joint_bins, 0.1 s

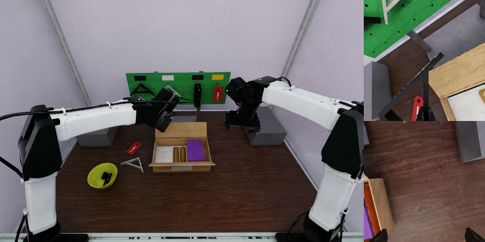R joints 30 105 98 -69 11 38, 362 -237 186, 30 -6 -95, -17 -98 1, 84. L joints -48 113 99 -40 -40 -4, 408 102 209, 78 8 -62, -29 -83 -48, 5. Camera -162 2 664, 77 0 -63, 0 -100 0

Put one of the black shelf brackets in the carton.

128 128 128 128 128 128 225 128 134 139 115 135 112 0
